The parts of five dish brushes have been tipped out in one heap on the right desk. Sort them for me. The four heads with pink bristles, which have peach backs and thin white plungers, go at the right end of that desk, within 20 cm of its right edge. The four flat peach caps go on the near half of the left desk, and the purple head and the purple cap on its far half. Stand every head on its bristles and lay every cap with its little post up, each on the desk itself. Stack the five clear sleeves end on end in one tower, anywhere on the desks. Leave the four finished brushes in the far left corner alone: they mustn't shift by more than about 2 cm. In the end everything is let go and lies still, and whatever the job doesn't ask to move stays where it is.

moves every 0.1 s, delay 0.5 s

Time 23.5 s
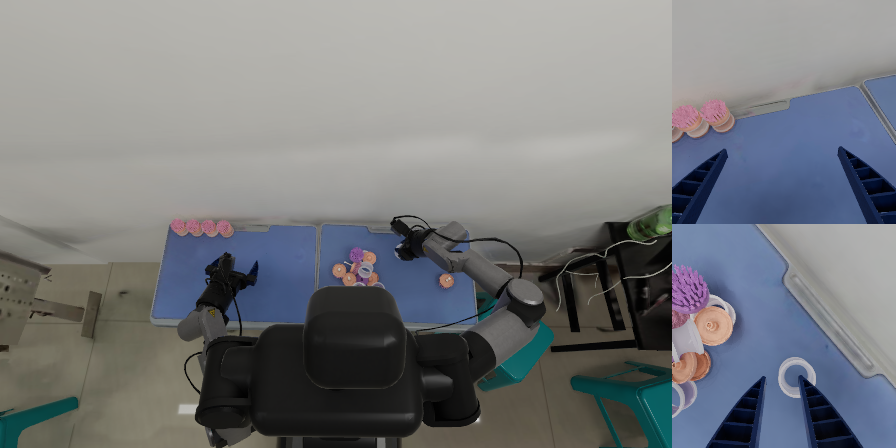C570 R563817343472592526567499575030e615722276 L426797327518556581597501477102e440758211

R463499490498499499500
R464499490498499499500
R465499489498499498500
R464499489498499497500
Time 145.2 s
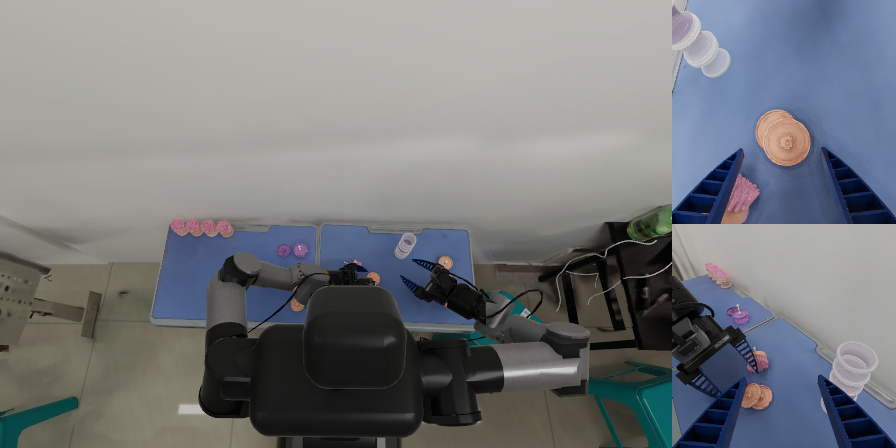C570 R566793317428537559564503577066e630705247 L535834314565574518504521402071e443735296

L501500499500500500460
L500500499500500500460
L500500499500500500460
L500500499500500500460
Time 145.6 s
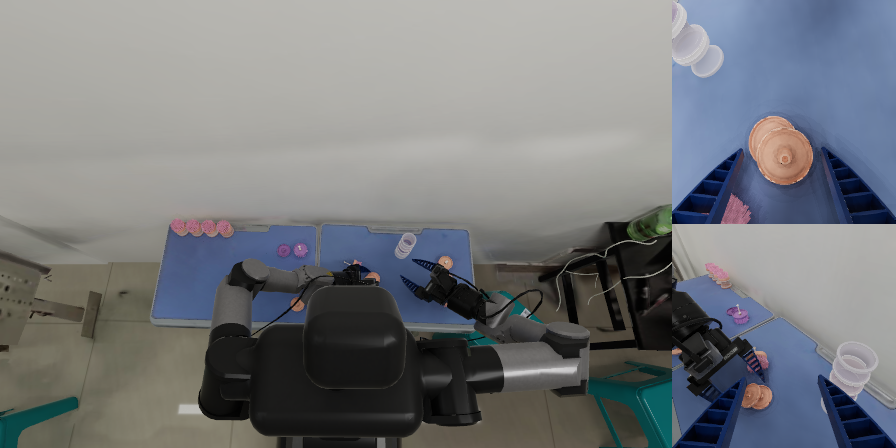C570 R566793317428537559564503577066e630705247 L538838315565573519504521402065e447740293

L501494499
L501487499
L500475501e488485510
L498466501e485479513
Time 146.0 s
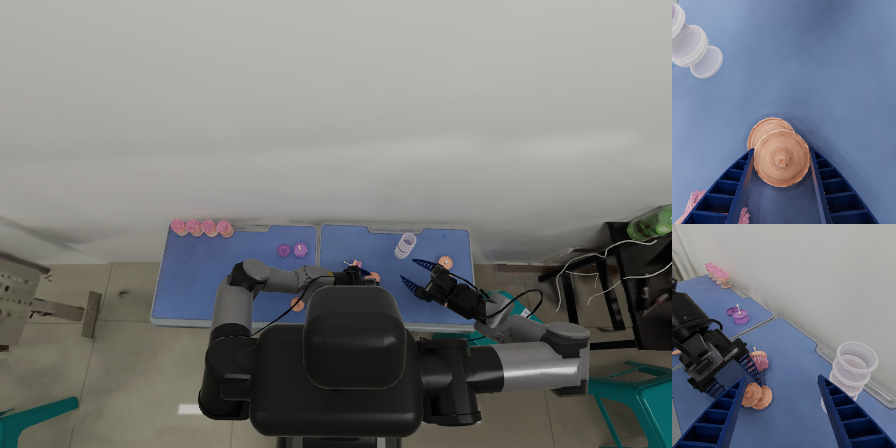C570 R566793317428537559564503577066e630705247 L539839315565573519504522402050e447740293

L500476502
L501491501
hold
hold
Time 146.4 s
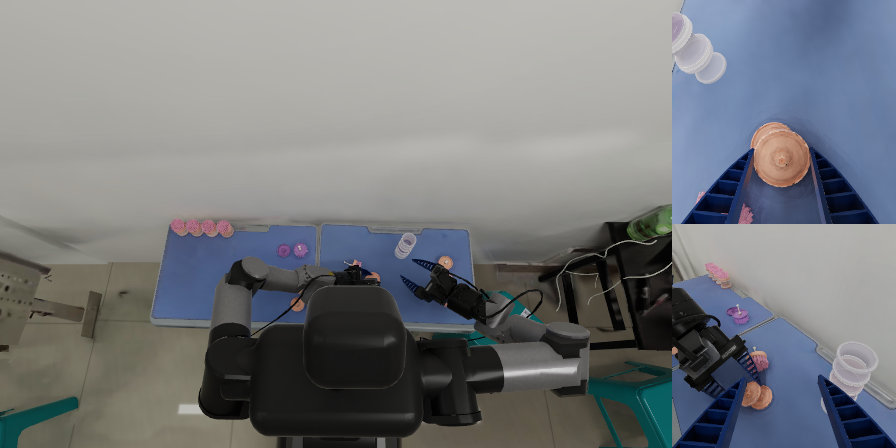C570 R566793317428537559564503577066e630705247 L539835315565573519504522402050e446738295

hold
hold
R493505502497499495506 L484502501499500501490
R487510504495499491506 L469503500498500503490
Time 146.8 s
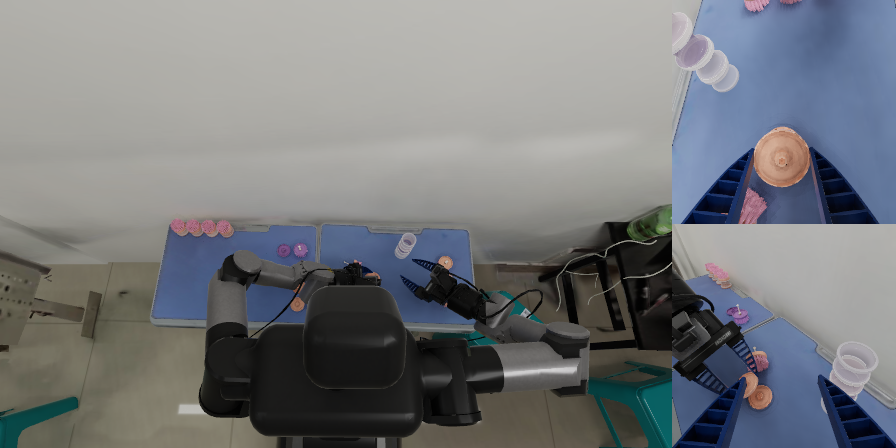C570 R566793317428537559564503577066e630705248 L539827315565573519505521402050e442733297

R488504505497499493500 L473504501498500504490
R488504504496498493500 L476502499498500503490
R487508504495498490500 L470502498498500503490
R484507506495498490500 L462504499497500505490
R489503504497499495500 L477502499498501503490
R488503505497498495500 L477502501499501503490e485495498
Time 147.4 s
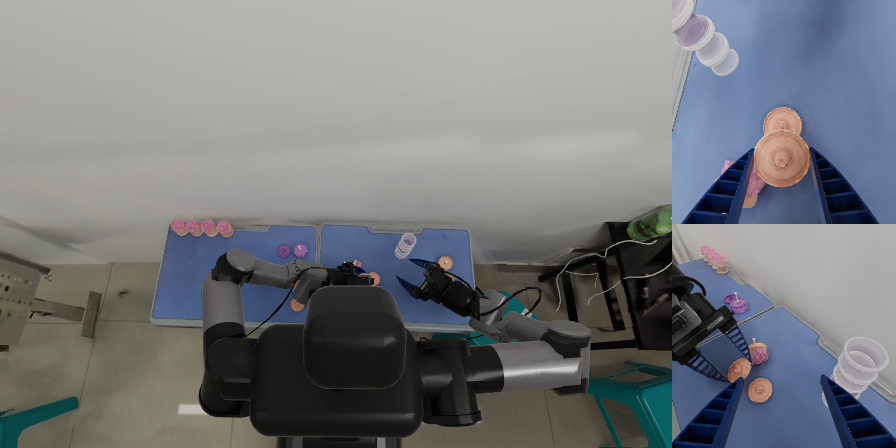C570 R563796318431545556564501577071e630705249 L531828315563575518504520402050e438731298

R487509504495498491500 L470503498498500503490e482493497
R482507506495498490500 L463503500497498504490
R488503504498499494500 L477502499498501503490
R488503504498499495500 L477502500498500503490
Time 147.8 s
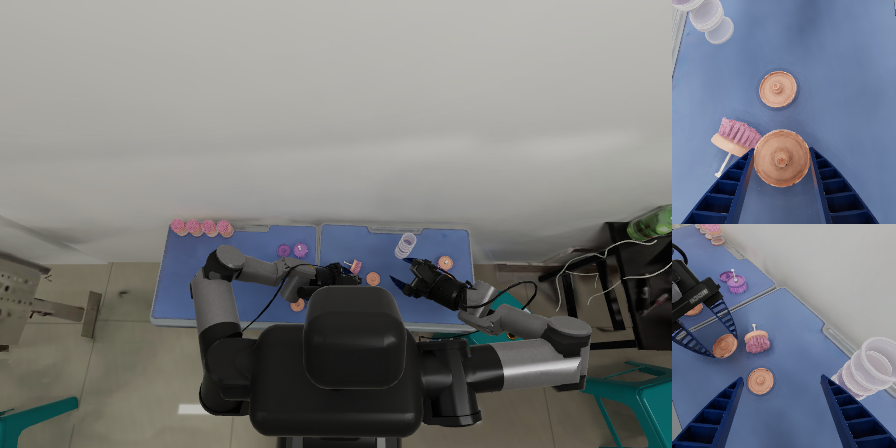C570 R558800319437558552562498578071e630705251 L520829314560579515504516401050e432726299

R488509503494499491500 L470502499498500503490e486491497
R482507506494498490500 L462504500498500504490e484489497
R486503505497498495500 L477502499498500503490
R487504504497498495500 L477502499498500503490
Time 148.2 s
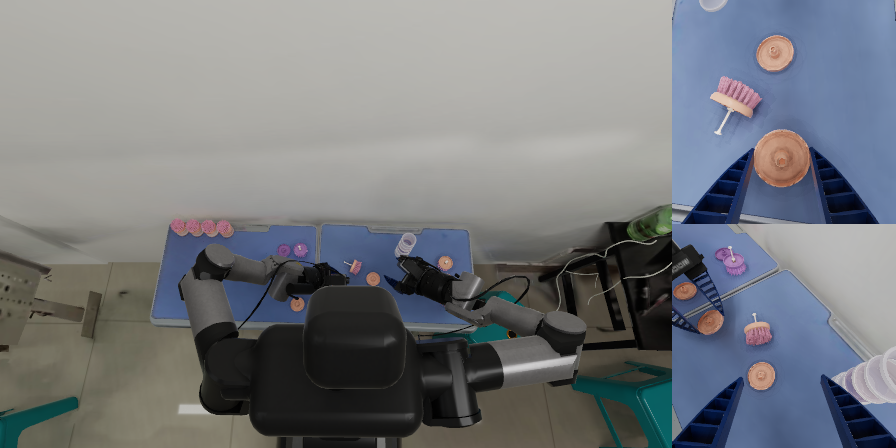C570 R554803320444568546560496580071e629708254 L508830314556582513503514401050e426722298

R488509503495498490500 L471502499497500503490
R483508506495498490500 L461504500497499505490
R487504504497498495500 L477502501498498503490
R489505504497499494500 L477503499498499502490
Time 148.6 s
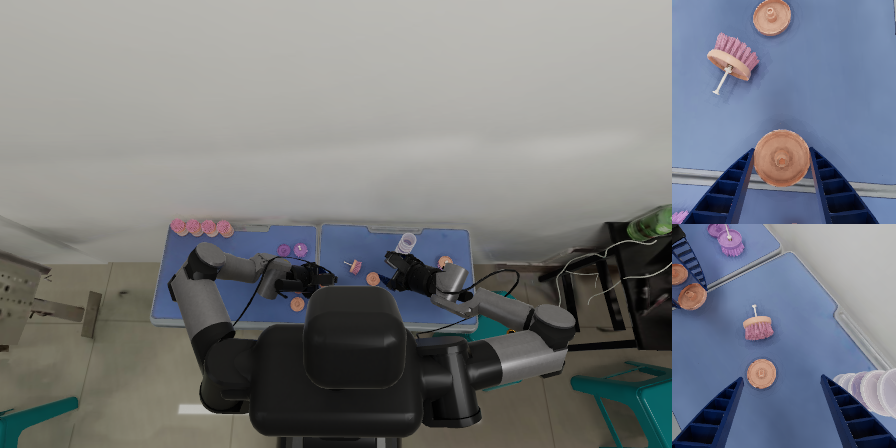C570 R549806322452577541559494581071e626713259 L496831313552585511502511401050e422718298

R489510504495499490500 L469503498498500503490
R482509505495497490500 L461504501497498505490
R489504504497498494500 L477503500498499503490
R490505504496499494500 L477503500497498503490
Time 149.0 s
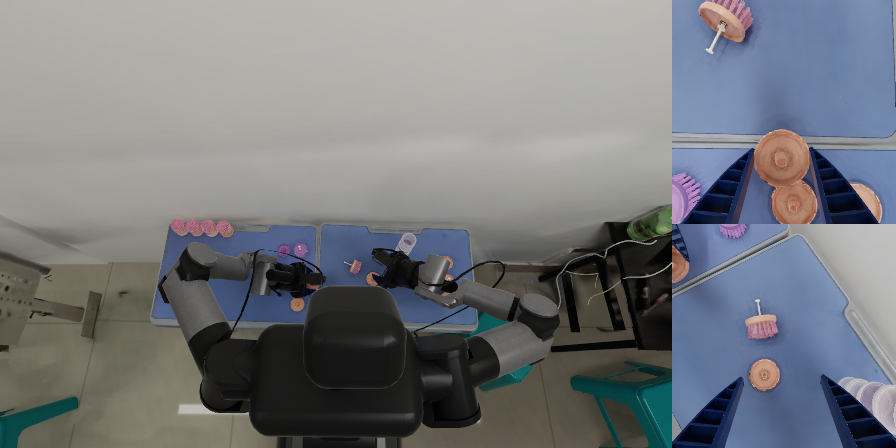C570 R544810323460585535556492583071e621720266 L485832313548588508501508400050e417714296

R489510504495499491500 L469504499496499504490e481504485
R483509506495498490500 L462504502496498506490e477507479
R490505503496499494500 L478502501498498503490
R486508505495498491500 L482508501
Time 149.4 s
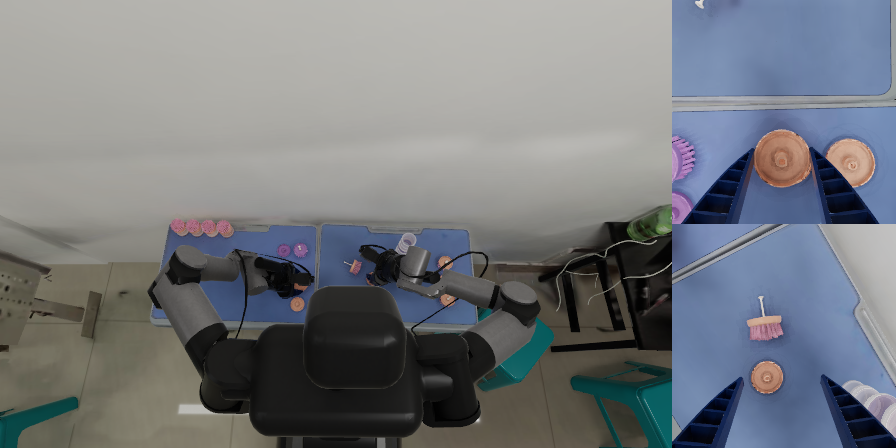C570 R540813324471591529553490584071e613725275 L474833312544590505500506400050e412713293

R485514506493498486500 L478515500499500501490
R483507506495498492500 L481513499
R488507506495498492500 L495509500e494516486
R489510505494498489500 L500509501e496517486
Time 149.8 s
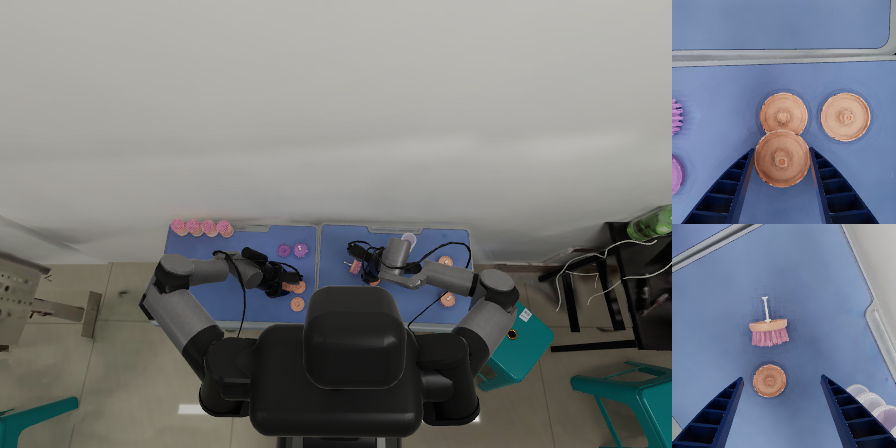C570 R535816325481596523551490586071e603729283 L461834311538593501500501400050e407714288

R484509505495498490500e456491523 L500509499
R492505503498499494500e475487517 L502505499
R497503506499499494500 L501502500500500499517
R496505503497499494500 L501501500500500499517
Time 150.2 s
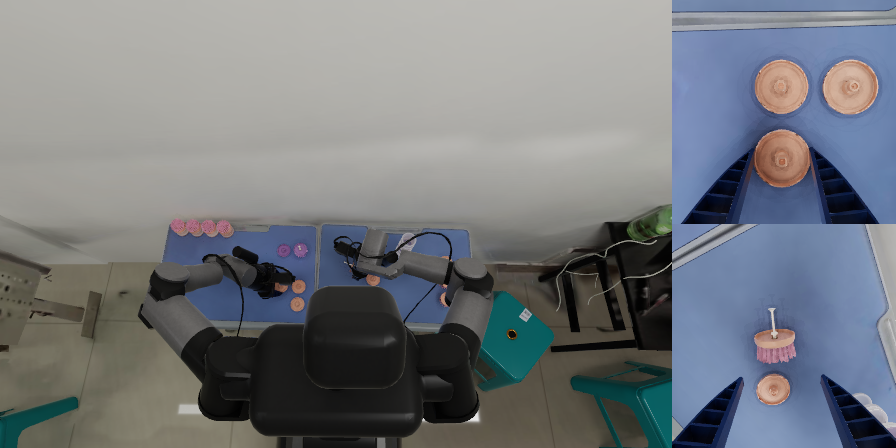C570 R530820327495599515547489588071e588731292 L455838311536593500500500400050e404718284

R493504502497499495500 L500501500500500499514
R495503502498499496500e479490508
R496503502498499496500e481488509
R498502505499499496500
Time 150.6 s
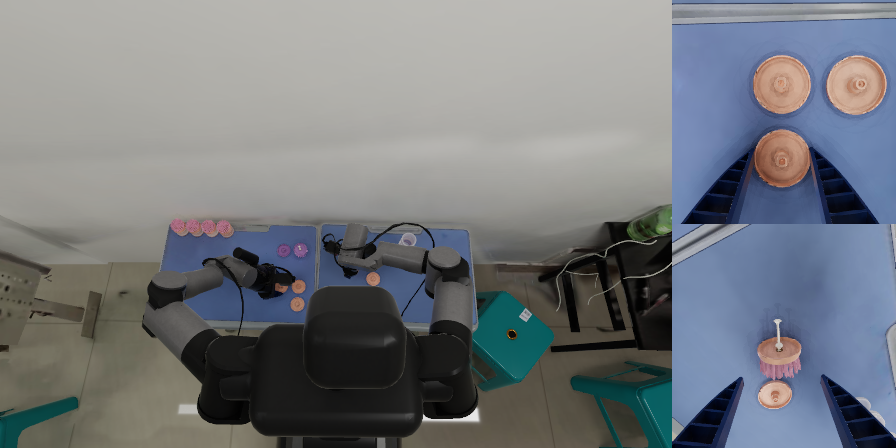C570 R526824328506599509544489589071e574729298 L455840311537593500501500400051e403723280

R497502503499499497500
R497503501499500497500
R497502500498500497500e484493503
Re490492504
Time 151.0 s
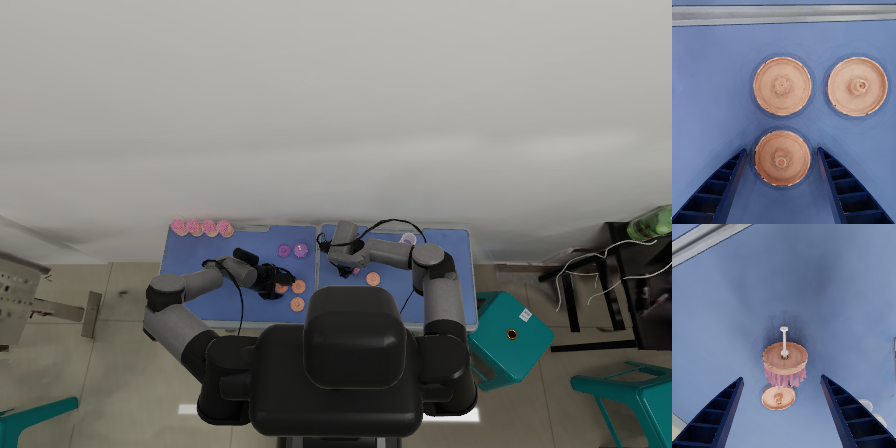C570 R523825328513599505543490590071e565728300 L455841311537593501501500400065e403724278

R502499504
hold
hold
hold
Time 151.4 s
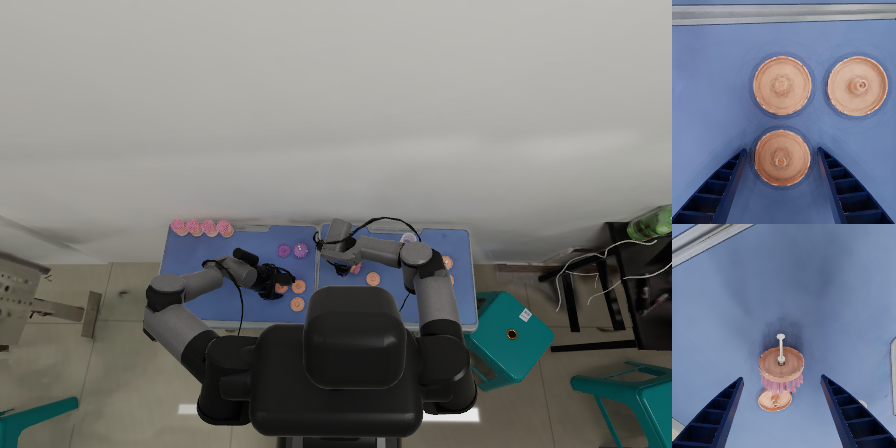C570 R522827329517599503542490590071e559726301 L455841311537593501501500400065e403724278

R503511500
R504522501
R505523499
R504519499
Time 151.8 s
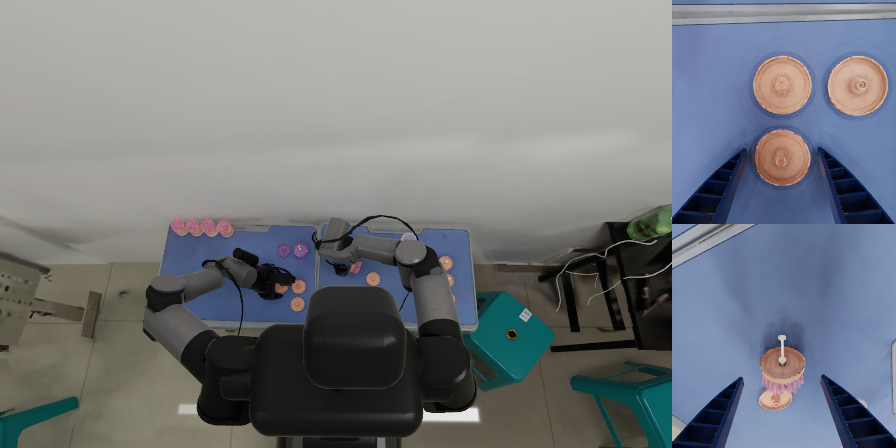C570 R521826330518598503541490590071e556725301 L455841311537593501501500400065e403724278

R503513500
R502510499
R501505499500500500460
R500502499500500500460
R500501500500500500460
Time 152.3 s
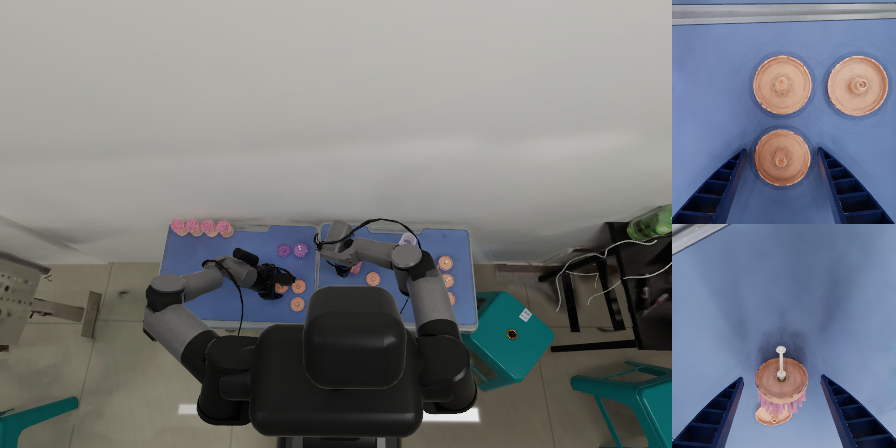C570 R523834330518598503541490590071e554728299 L455841311537593501501500400065e403724278

R500501499500500500460
R500501499500500500460
R500501499500500500460
R500494499 L499494500
